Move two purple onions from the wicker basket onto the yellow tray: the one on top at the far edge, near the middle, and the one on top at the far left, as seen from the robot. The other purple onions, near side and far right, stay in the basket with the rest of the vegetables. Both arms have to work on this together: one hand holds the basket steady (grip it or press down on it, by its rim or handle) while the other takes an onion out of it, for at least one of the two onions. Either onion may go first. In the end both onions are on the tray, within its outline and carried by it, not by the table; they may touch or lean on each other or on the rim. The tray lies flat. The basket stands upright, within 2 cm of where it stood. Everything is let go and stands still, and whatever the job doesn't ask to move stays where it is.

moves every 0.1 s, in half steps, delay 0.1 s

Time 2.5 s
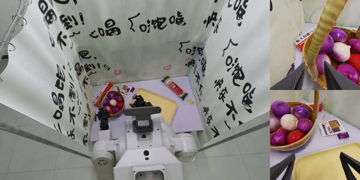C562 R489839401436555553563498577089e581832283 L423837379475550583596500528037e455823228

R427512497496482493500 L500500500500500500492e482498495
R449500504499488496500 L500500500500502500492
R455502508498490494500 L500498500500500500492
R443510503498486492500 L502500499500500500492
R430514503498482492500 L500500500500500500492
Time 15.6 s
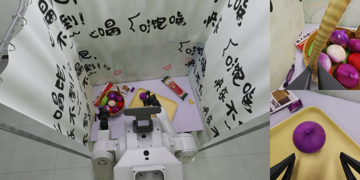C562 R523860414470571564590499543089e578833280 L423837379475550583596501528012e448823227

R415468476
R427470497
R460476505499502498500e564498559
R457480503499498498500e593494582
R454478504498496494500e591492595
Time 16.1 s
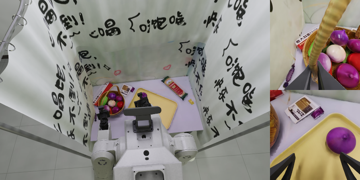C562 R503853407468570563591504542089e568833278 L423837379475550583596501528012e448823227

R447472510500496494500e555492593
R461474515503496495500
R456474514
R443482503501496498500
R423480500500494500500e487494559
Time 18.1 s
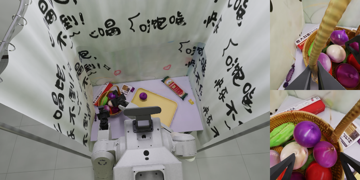C562 R450845410466572561586498551089e555827315 L423837379475550583596501528012e448823227

R478498512501500498500e493488533
R483498513499498496500
R487498512
R486498510
R481496507
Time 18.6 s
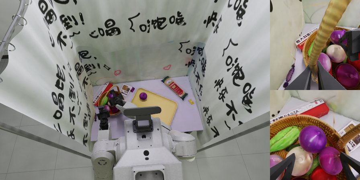C562 R446845411467572561585495552089e553825320 L423837379475550583596501528012e448823227

R481498507498498499500e495488528
R487498506e502488531
R496492509
R502496508
R505502505
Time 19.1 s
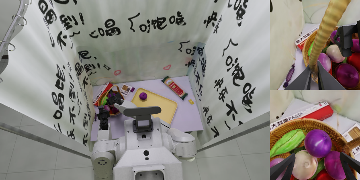C562 R441844412466573559584496553089e550823325 L423837379475550583596501528012e448823227

R503500503
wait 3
R492504517498508499500
R481508530493514498500
R474516532486512495500
R463516523482506497500
R475506515489502497500e474478532
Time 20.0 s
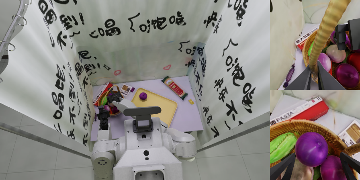C562 R441850418474578557589496546089e544821326 L423837379475550583596501528012e448823227

R487512512493500496500e491480536
R498520517492500494500
R500526515490502494500
R495518505493500498500
R492512502495498497500e504484528
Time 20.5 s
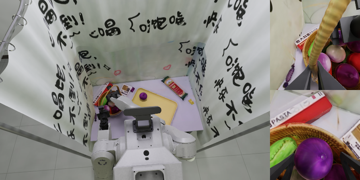C562 R439854421478583551589496545089e539817332 L423837379475550583596501528012e448823227

R495512504495498497500e507482533
R499504513497500497500
R504506514495502497500
R499512504495500497500e503484526
R497510503495500497500e508482531
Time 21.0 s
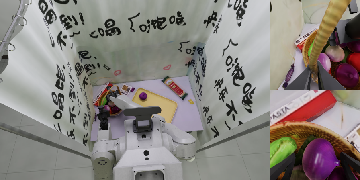C562 R438857421479586546589497546089e539815336 L423837380475550583596501528012e448823227

R499498511499500498460
R503496512502500499460
R501500502500500500460
R500500500498500501460
R498498499500500500460
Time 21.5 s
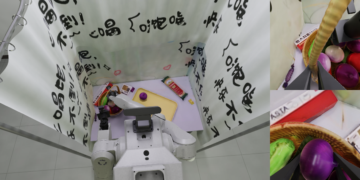C562 R438858422480587545589496546061e540813340 L423837380475550583596501528012e448823227

R498500499500500500460
R497500497
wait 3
R496478501509498504490
R494456502519496507490
R493436504529496509490
R493434504534496509490
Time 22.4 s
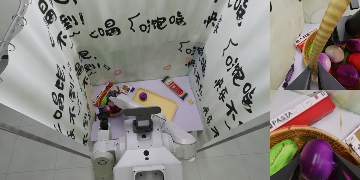C562 R437852423477582552588495546061e542813339 L423837380475550583596501528012e448823227

R492442500536494511490e543500513
R491452498536494511490e539502508
R499470502536496509490
R501482504536498509490
R513494501536498511490
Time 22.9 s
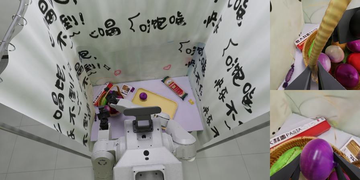C562 R434842421468560573587488547061e551815339 L423837380475550583596501528012e448823227

R523502492534498511490e539528462
R546488485525500510490e548536449
R559486465515502508490
R556476464511500509490
R564472476505502505490e553524450
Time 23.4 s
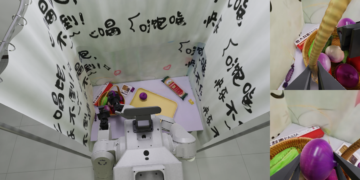C562 R441839416462539584588486546061e562821331 L423837380475550583596501528012e448823227

R571476480499504502490e545528438
R576484473492506502490
R569502464489504499490
R576508475489504499490e541520439
R578504483489504499490e535520430
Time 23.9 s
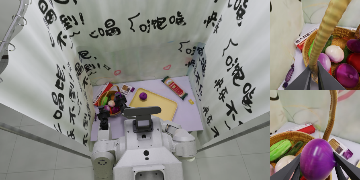C562 R457834411464541584589488544061e574825320 L423837380475550583596501528012e448823227

R551502488494504500490
R544516478491502498490
R552520477489502499490
R566514478488504501490e529512438
R554510491493504498490e512512445
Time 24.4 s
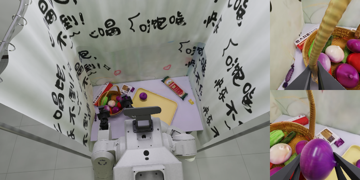C562 R471836407467548581591492542061e582828309 L423837380475550583596501528012e448823227

R547524481491504498490
R543532469487502499490
R562530475487504499490
R550520493493506498490e520502466
R547524489493504498490e515502463
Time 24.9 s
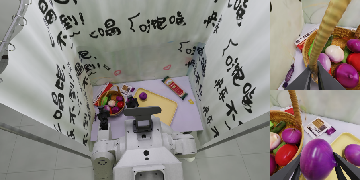C562 R485842404471555578592494539061e587829298 L423837380475550583596501528012e448823227

R544530480490504501490
R555536474487504499490
R541526484491502498490
R539524491493504498490
R535524490492504500490
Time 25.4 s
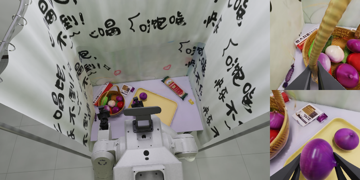C562 R497850400475562575593495535061e593829290 L423837380475550583596501528012e448823227

R536526488492504500490
R532528487491502498490
R525520491493500498490
R515514496496502499490
R510514499
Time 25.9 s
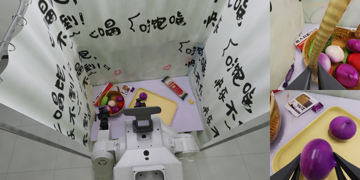C562 R504856397477567571594497533061e596828287 L423837380475550583596501528012e448823227

R508514500498502501490
R508512500496502501490
R510514499
R508512500498500499490
R508512498498500499490
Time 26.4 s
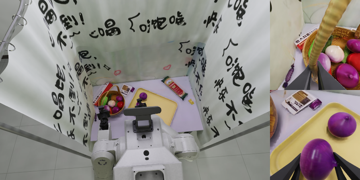C562 R505858397477568570595498532061e597828286 L423837380475550583596501528012e448823227

R506506500
hold
hold
hold
hold
R501498502500500500530 L500500500500500500538
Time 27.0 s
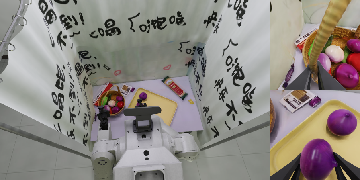C562 R506860397478569569595498532061e597828286 L423837380475550583596501528012e448823227

R500500500500500500530 L500500500500500500538
R500500500500500500526 L501500502500500500526
R500500500500500500507 L500500500500500500507
hold
hold
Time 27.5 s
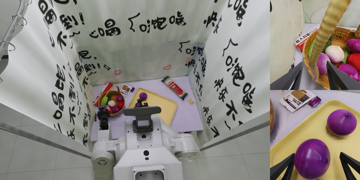C562 R506860397478569569595498532089e597828285 L423837380475550583596501528048e448823227

hold
R503476489 L502494493
R507454479 L505488486
R508440475 L505484480
R504448478 L504486478
R503458482 L503488481
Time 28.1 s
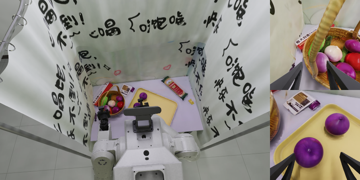C562 R507851394478569569595498532089e598828283 L424834377476549584596501528048e449822225

R505466486 L503490482
R501476489 L503494487
R501468487 L502488479e488486478
R503456487 L506478469e488482470
R502464491 L508484477
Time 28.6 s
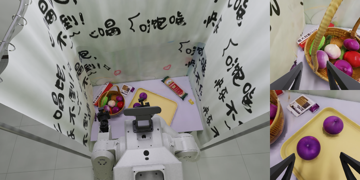C562 R509843391478569569595498532089e598828281 L425831373475549583596500529048e449820221

R496486495 L504496491
R497500497 L499504498
R499504496
hold
hold
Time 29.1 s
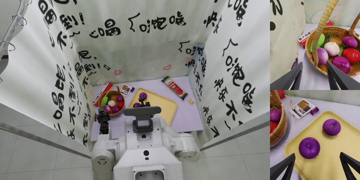C562 R509839390477568569595498533089e598828281 L425830370475550583596501528048e448818218

hold
hold
hold
hold
hold
